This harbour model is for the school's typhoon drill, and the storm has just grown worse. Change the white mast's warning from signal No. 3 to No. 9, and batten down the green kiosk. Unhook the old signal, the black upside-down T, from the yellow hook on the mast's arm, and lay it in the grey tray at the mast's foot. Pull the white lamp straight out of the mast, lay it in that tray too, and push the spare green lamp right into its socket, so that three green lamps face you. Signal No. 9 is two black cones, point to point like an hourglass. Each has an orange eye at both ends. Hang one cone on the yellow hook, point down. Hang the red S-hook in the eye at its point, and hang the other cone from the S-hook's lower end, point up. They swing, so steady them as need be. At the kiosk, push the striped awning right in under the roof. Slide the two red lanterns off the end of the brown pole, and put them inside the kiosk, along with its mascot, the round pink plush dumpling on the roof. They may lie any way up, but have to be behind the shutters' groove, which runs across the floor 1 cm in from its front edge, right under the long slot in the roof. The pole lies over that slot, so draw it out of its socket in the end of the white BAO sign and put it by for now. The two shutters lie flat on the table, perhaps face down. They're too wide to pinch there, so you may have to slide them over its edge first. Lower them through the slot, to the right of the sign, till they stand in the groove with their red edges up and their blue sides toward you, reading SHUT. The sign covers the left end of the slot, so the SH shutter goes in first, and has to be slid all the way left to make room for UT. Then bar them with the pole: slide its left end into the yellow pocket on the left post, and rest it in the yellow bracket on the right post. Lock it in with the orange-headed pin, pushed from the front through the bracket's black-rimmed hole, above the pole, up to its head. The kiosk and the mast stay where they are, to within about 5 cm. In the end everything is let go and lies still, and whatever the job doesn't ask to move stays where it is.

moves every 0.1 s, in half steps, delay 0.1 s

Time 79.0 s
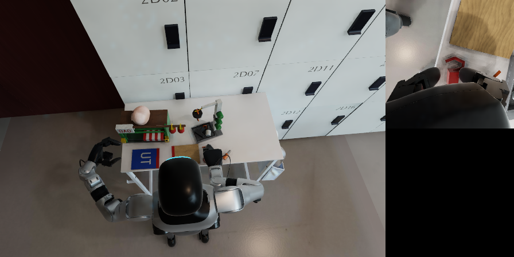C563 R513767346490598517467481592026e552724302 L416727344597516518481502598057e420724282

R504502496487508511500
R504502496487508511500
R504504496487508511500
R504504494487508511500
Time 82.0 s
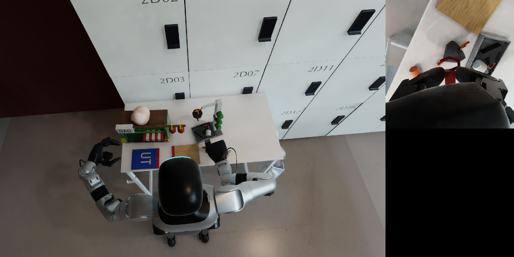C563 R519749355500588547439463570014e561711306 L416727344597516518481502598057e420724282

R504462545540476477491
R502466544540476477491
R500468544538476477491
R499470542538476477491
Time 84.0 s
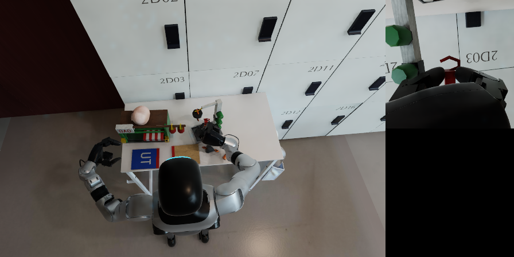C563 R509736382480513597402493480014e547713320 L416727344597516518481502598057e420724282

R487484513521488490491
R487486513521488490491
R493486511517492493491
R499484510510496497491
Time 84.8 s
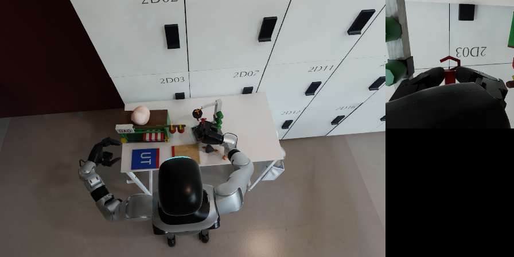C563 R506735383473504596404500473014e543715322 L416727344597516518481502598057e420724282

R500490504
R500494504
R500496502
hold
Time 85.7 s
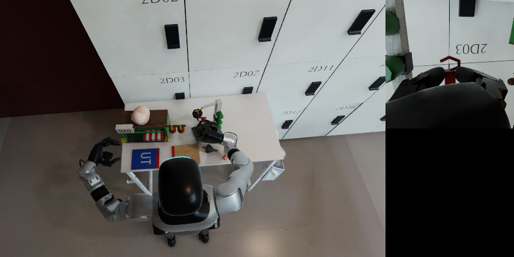C563 R506734383473502596404500473014e542715322 L416727344597516518481502598057e420724282

R481504492
R482506495
R480508494
R482508497
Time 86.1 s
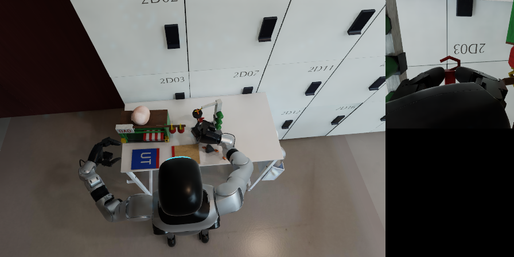C563 R503734383473502596404500473014e542715322 L416727344597516518481502598057e420724282

R482508497
R486510497
R488514499
R494512500
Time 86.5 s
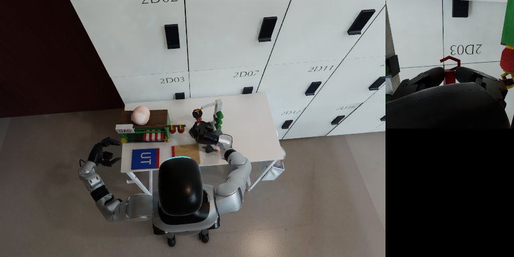C563 R500735383473502596404500473014e540716323 L416727344597516518481502598057e420724282

R498508498
R502506498
R500506498
R500506498
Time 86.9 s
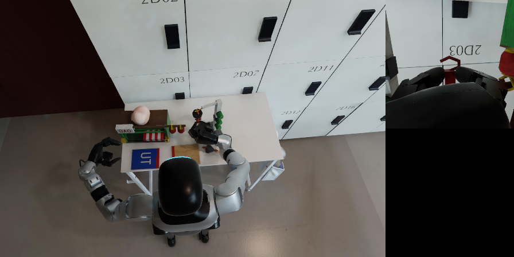C563 R500736383473502596404501473014e539716323 L416727344597516518481502598057e420724282

R500506496
R500506498
R498504498
hold
hold
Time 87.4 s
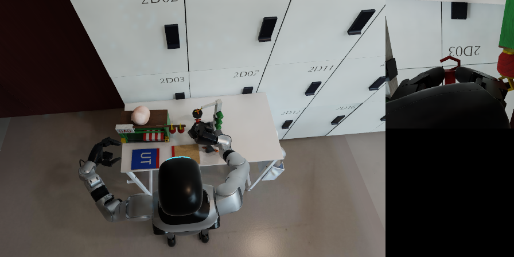C563 R500736382472502596404501472014e539717323 L416727344597516518481502598057e420724282

hold
R502500500500500500531
R500500500500500500531
R501502490500500500523
R502504480500500500516
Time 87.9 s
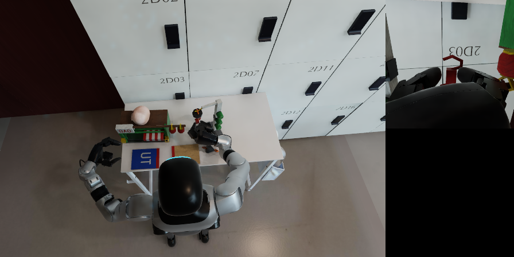C563 R500736382473503596404500473027e540716322 L416727344597516518481502598057e420724282

R497504468500498498511
R491502461500496498508
R492504451498498502525
R491506443496500506524
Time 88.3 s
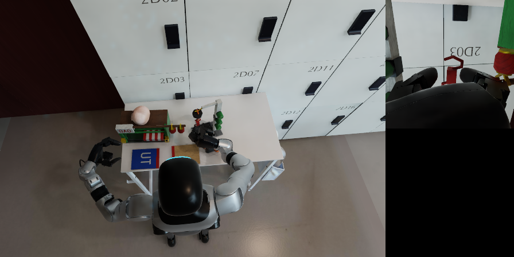C563 R501737377474504597403501474037e544716320 L416727344597516518481502598057e420724282

R494504451487506517519
R495502463480512524513
R498502474476518528510
R502502478475520530508
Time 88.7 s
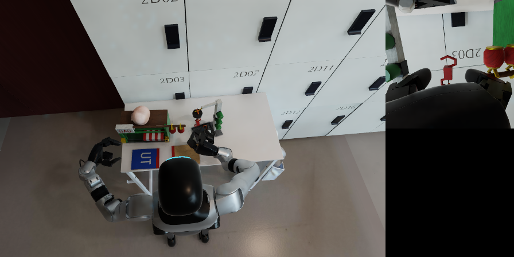C563 R501738370480512597402487482050e548716317 L416727344597516518481502598057e420724282

R506502480473520530506
R507502483473520530506
R509500485473520532505
R509502485473520532505
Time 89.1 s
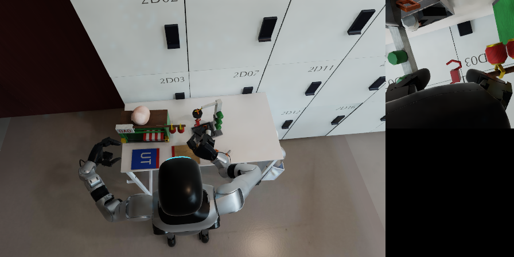C563 R503740366490526596405469499052e550717315 L416727344597516518481502598057e420724282

R511502487473520532505
R511502487473520530505
R513504489471520530505
R513506489471520530505
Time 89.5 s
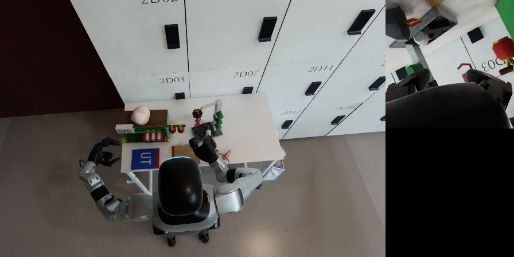C563 R506742364497542591413454518052e551719312 L416727344597516518481502598057e420724281

R513506491471520530505
R513506491473520530505
R513506491473518530505e506512476
R513508493471518530500
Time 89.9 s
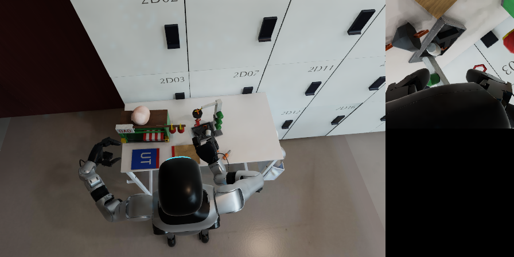C563 R509745363501558582425446539052e552720309 L416727344597516518481502598057e420724281

R508504495473518532500
R508502497473518530500
R510506495471520530500
R510506495471520530500
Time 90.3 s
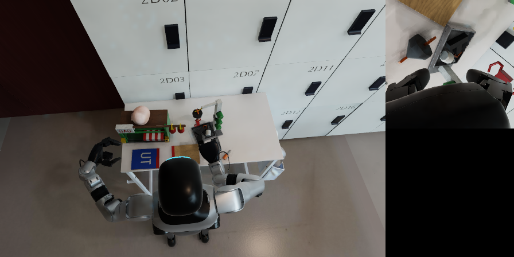C563 R512747362499572570441443557052e553721306 L416727344597516518481502598057e420724281

R510506495471520530500
R508506495473518530500
R508506497473518530500
R506506497471520530500
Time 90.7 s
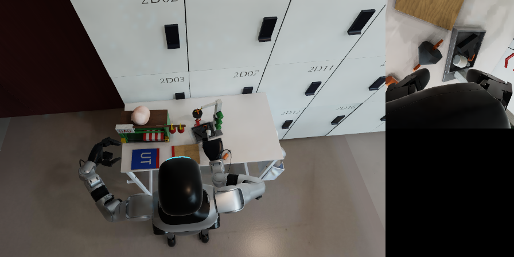C563 R515750361495583556459447574052e553722305 L416727344597516518481502598057e420724281

R504506498471520530500
R504506498471520530500
R506508498471520530500
R504506500472520528500
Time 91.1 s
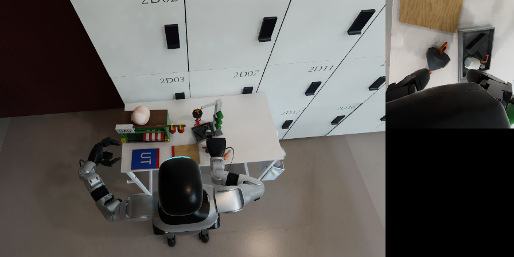C563 R516752360486591540477458588052e552723304 L416727344597516518481502598057e420724281

R502506500472520528500
R502508500472520528500
R500506502474520528500
R500508502472520528500
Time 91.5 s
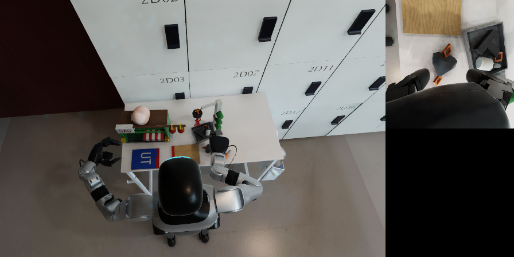C563 R516755360475594524495474596052e551724304 L416727344597516518481502598057e420724281

R502510504472520526500
R500508506472520526500
R498506506472520526500
R496508506472520524500
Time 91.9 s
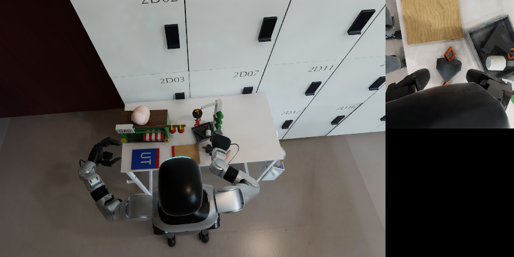C563 R516758360462592510510494599052e549725306 L416727344597516518481502598057e420724281

R498504504483514515500
R500498504493508507500
R500494504
R498494504
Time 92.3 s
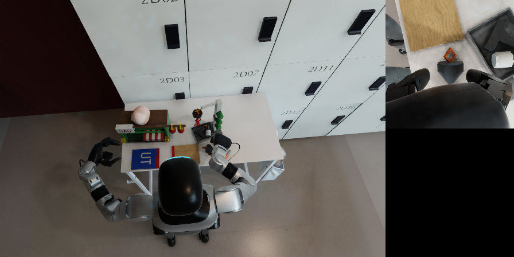C563 R516759360457590504517504599052e547726307 L416727344597516518481502598057e420724281

R498492504
R498492504
R498494504
R500494504
R500496502
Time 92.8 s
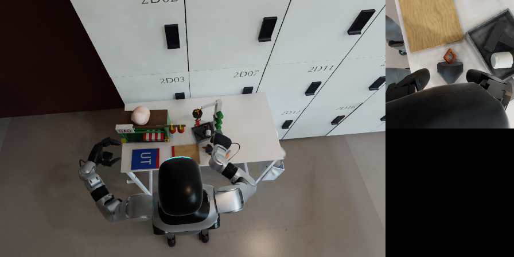C563 R516759360457590505517503599052e547726307 L416727344597516518481502598057e420724281

hold
hold
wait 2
R494512502
R490522503
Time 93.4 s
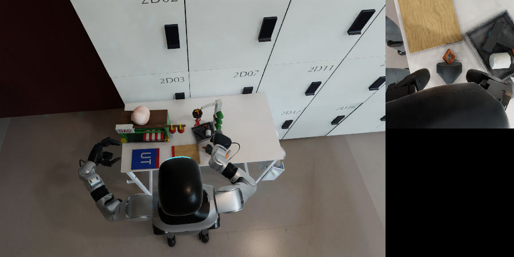C563 R515758360456590505516502599052e546726307 L416727344597516518481502598057e420724281

R492526503
R498520500
R498518498
R496518498
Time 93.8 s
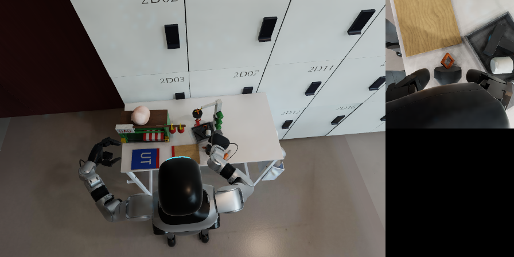C563 R514761361456590506517502599052e544727307 L416727344597516518481502598057e420724281

R494520498
R494522498
R494522498
R496518496
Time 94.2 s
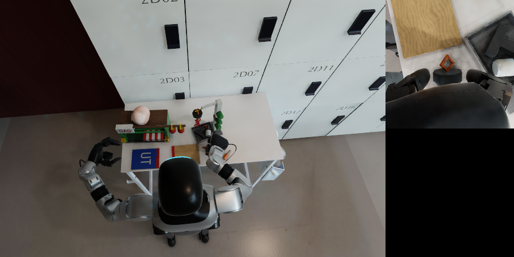C563 R512764361456590506517502599052e543728306 L416727344597516518481502598057e420724281

R500512496498498498460
R500508496498498498460
R500506496498500498460
R500506496498500498463
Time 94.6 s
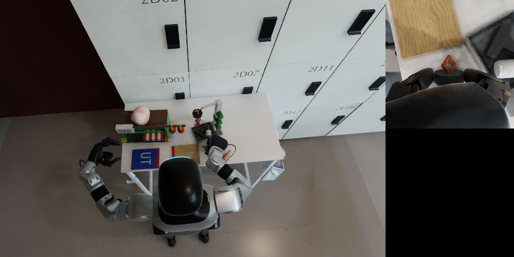C563 R512765361456590506516502599041e543729306 L416727344597516518481502598057e420724281

R500506496498500498463
R500506496498500498463
R500506496
R500504496
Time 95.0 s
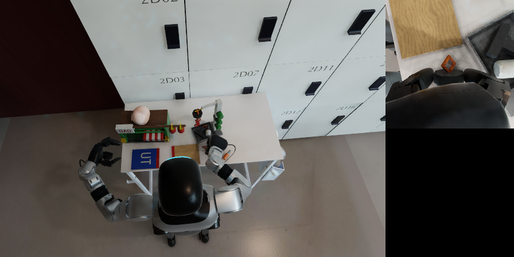C563 R512765361457590506516501599041e543728306 L416727344597516518481502598057e420724281

R500504496
R500504496
R500504496
R500504496
R500504496
R500504496
R500504496
R500504496
R500504496
R500504496
R500504496
R502492496500498496490
R504482498502494494490
R508474501511488485490
R509468509522482480490
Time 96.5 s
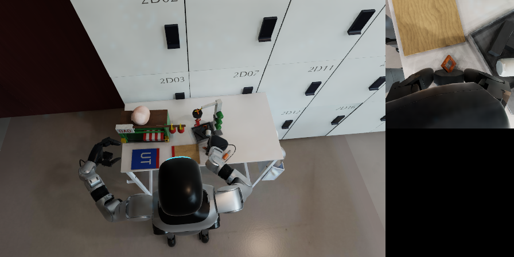C563 R514764360461592505514500599041e544727307 L416727344597516518481502598057e420724281

R509466513528478474490
R509468515530476472490
R507470515533476471490
R507472515533478471490
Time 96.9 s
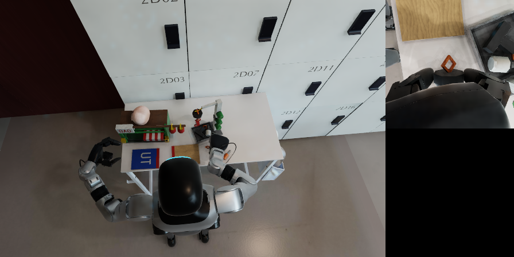C563 R517761361477596514500485599041e548725307 L416727344597516518481502598057e420724281

R505474514533478471490
R505474514534478473490
R503476512534478473490
R503478512535478471490
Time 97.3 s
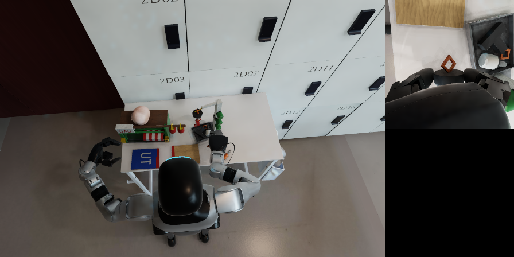C563 R518758363491595529483470594041e550723307 L416727344597516518481502598058e420724281

R503484512533480471490
R505484514533480469490
R503482516533480469490
R501482516533480469490
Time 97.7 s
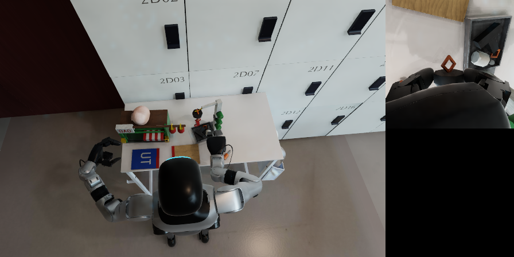C563 R519757364504590544465460585041e551723307 L416727344597516518481502598058e420724281

R499482518533480469490
R498482520533480469490
R494482522533480469490
R492482523531480468490
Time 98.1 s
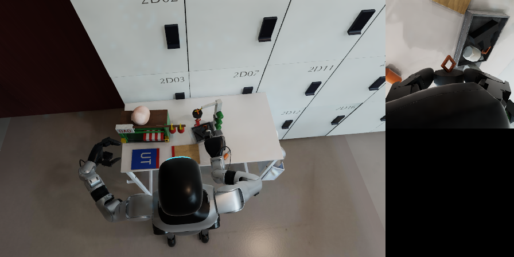C563 R520755367514579560448455572041e550722308 L416727344597516518481502598058e420724281

R490484525531480468490
R490484527529480468490
R488486527529480468490
R488484529529480466490
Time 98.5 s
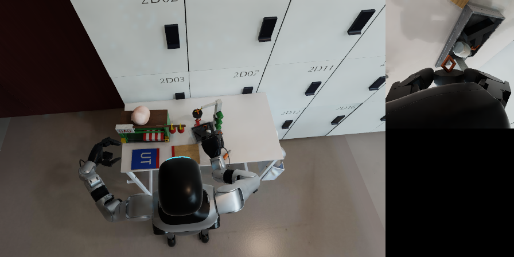C563 R518754371520564574431456558041e548722311 L416727344597516518481502598058e420724281

R486486529527480466490
R484488529527480464490
R482490527525482464490
R482492527525482464490
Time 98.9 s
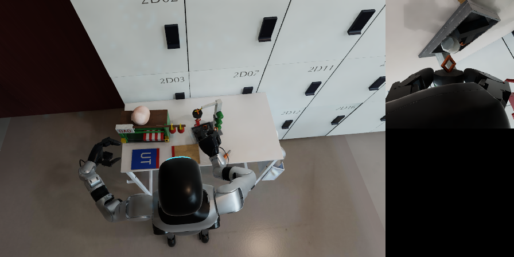C563 R515752375522548585417464542041e544722314 L416727344597516518481502598058e420724281

R482492527523482464490
R480494526521480464490
R478494524519482463490
R480496522517484467490
